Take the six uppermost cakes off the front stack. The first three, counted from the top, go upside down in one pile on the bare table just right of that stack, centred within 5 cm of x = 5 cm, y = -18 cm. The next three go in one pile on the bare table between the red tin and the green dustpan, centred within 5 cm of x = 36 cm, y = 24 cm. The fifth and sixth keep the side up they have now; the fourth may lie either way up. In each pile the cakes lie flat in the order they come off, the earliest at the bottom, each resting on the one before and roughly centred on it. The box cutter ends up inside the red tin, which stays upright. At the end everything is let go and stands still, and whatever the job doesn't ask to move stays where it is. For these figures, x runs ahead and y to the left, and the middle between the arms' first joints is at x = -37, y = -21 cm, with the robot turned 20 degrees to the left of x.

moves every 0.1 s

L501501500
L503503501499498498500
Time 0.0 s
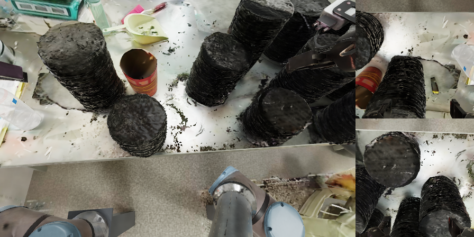C564 R584585330499587549401504490087 L401587316495587548400499492087

L506507503498495496500
L510512505497491494500
L514518507495487492500
L518524509493484490500
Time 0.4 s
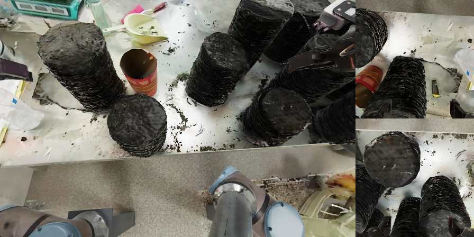C564 R584585330499587549401504490087 L402589317496589546401503486087

L522529509492480488500
L526533510491477486500
L529537510490474486500
L531540509488471485500
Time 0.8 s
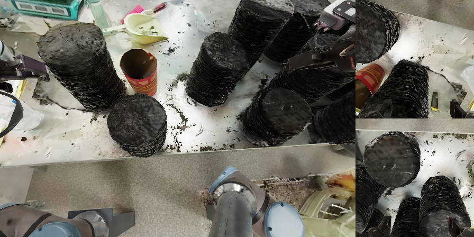C564 R584585330499587549401504490087 L407596320498591540405511470087

L533542508487468485500
L534544506486466486500
L535545505486465487500
L535546503486464488500
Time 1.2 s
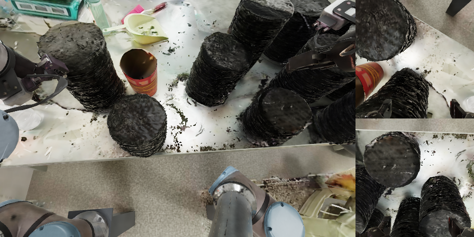C564 R584585330499587549401504490087 L416607322500596529421518442087

L535546501485463490500
L534546499485463491500
L533544497485464493500
L531543496486465495500
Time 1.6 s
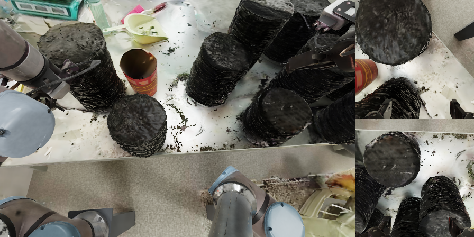C564 R584585330499587549401504490087 L424618322501599517444515419087

L529540494487466496500
L527537494488468497500
L524533493489471498500
L521529493490474499500
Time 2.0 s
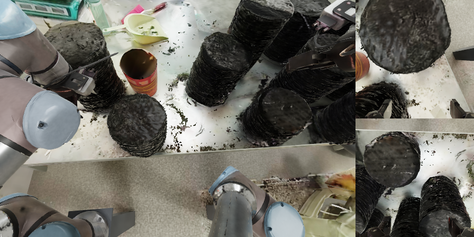C564 R584585330499587549401504490087 L431627321501600507468507406087

L518525493491478500500
L514520494493482500500
L510515496495487501500
L507510497497492500500
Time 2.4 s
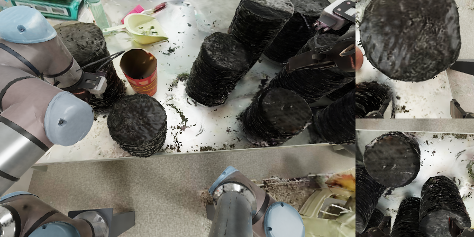C564 R584585330499587549401504490087 L434632319500600501484501401087

L504506498498496500500
L502503499
L501502499
L501501500
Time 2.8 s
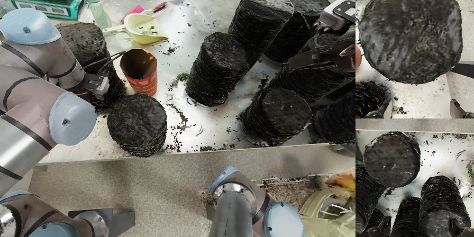C564 R584585330499587549401504490087 L435633319500600500486500401087

hold
hold
R500500500500507504480 L501504501500499500460
R500500500500515508480 L501508502500499500460
R500500500500522512480 L501511503500500500460
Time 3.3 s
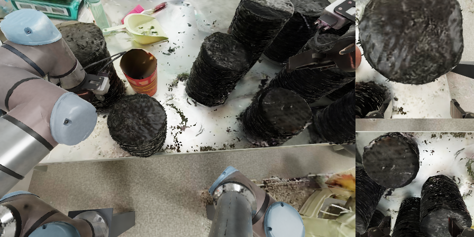C564 R584585330499587549400502495079 L435634319500600500486500401079

R500500500500526515490 L501513503
R500500500500528516500 L501515503500500500460
R500500500500529517500 L501515504500500500460
R500500500500530517500 L501516504500500500460
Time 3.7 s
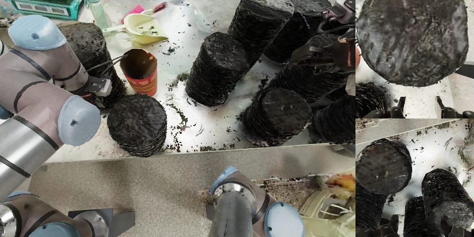C564 R584585330499587549402489518067 L436637320500600500486500401040

R500500500500530517500 L501516504500500500460
R500500500500531517500 L501516504500500500467
R500500500500531517500 L501515504500500500482
R500500500500531517500 L501515504500500500492
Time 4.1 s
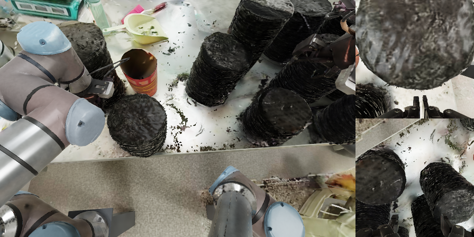C564 R584585330499587549412476542067 L436641321500600500486500401003

R500500500500530517500 L501515504500500500493
R500500500500530517500 L501516504
R500500500500530517500 L501516504
R500500500500530517500 L501516504
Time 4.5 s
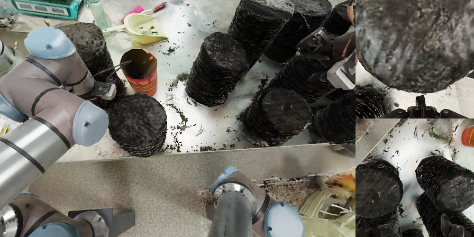C564 R584585330499587549430464562067 L436644322500600500486500401000

R500500500500531517500 L501516504
R500500500500531517500 L506512502
R500500501500531517500 L511508500
R500500501500531517500 L515505499
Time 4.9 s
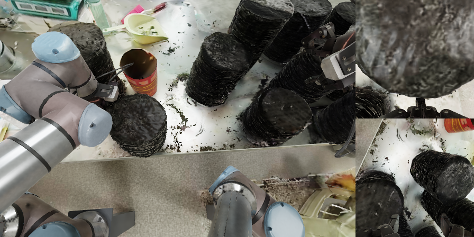C564 R584585330499587549454456577067 L437647322500600500486500401000

R500500500500530517500 L519502498
R500500500499530517500 L521501497
R500500500499530517500 L522501497
R500500500500530518500 L522500497
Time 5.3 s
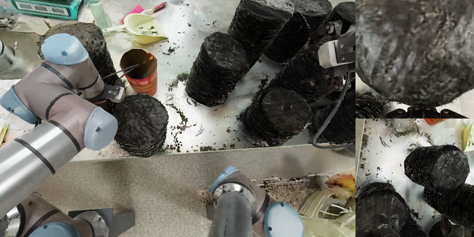C564 R584585330499587549478452585067 L441648322500600500486500401000

R500500500500530518500 L522500497
R500500500500531517500 L522500497
R500500500500531517500 L522500497
R500500500500531517500 L523500497
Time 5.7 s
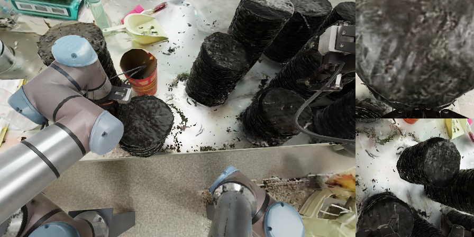C564 R584585330499587549507451587067 L447648321500600500486500401000

R500500500500530517500 L523499498
R500500500500530517500 L514498499
R500500500500530517500 L504496501
R500500501500530517500 L495493502
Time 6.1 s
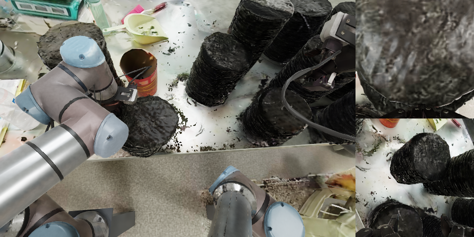C564 R584585330499587549539455581067 L451648321500600500486500401000

R500500501500531517500 L488490502
R500500501500531517500 L484487503
R500500500500530517500 L483485503
R500500500500523513500 L486488502
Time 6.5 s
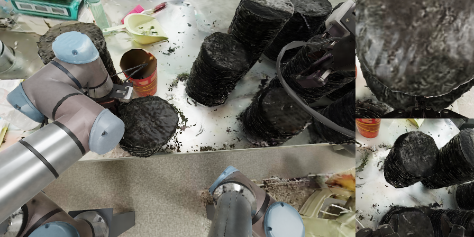C564 R584585330499587549564463568067 L448645321500600500486500401000

R500500500500522512500 L487488502
R500500500500520512500 L487489502
R500500500500519511500 L488489502
R500500500500519511500 L488489502
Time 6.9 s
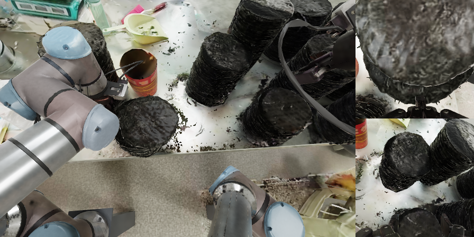C564 R584585330499587549578470555067 L444643321500600500486500401000

R500500500500518510500 L489490502
R500500500500517509500 L489490502
R500500500500515508500 L490491502
R500500500500514508500 L491492502
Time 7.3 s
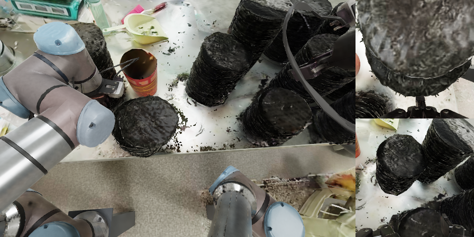C564 R584585330499587549587476543067 L442641322500600500486500401000

R500500500500513507500 L492492502
R500500500500512507500 L493493502
R500500500500511506500 L493493502
R500500500500510506500 L494494501
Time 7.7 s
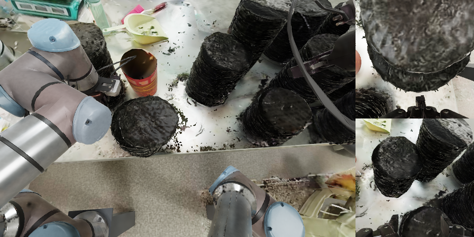C564 R584585330499587549592482534067 L440639322500600500486500401000

R500500500500509505500 L494494501
R500500500500507504500 L495495501
R500500500500506504500 L496495501
R500500500500506503500 L496495501
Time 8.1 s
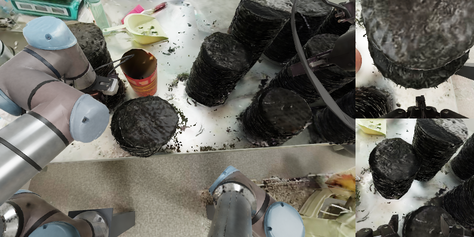C564 R584585330499587549595485528067 L439639322500600500486500401000

R500500500500506503500 L497496501
R500500500500506503500 L497496501
R500500500500505503500 L497496501
R500500500500505503500 L496496501
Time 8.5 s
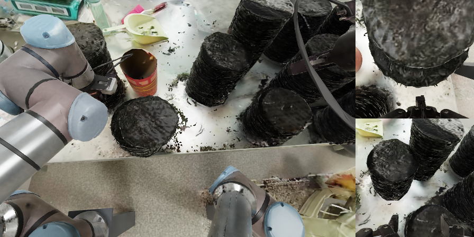C564 R584585330499587549596487524067 L438638322500600500486500401000

R500500500500505503500 L496496501
R500500500500505503500 L496496501
R500500500500505503500 L497496501
R500500500500505503500 L497496501
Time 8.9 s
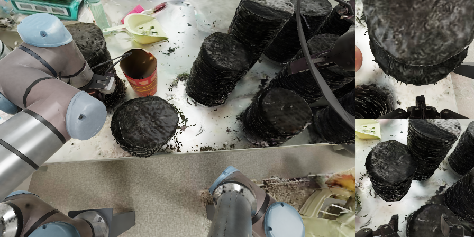C564 R584585330499587549597490520067 L437637323500600500486500401000

R500500500500505503500 L497496501
R500500500500505503500 L497496501
R500500500500504502500 L498497500
R500500500500503502500 L498497500
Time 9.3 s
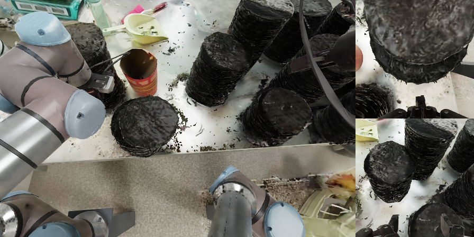C564 R584585330499587549598492516067 L437637323500600500486500401000

R500500500 L499498500
R500500500 L499498500
hold
hold
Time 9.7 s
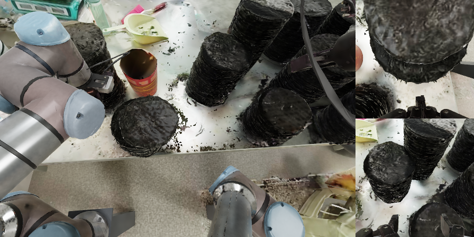C564 R584585330499587549599493515067 L436637323500600500486500401000

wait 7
R495507502499498502500
R481526507497496509500
R458554513494492520500
R430584515490489533500
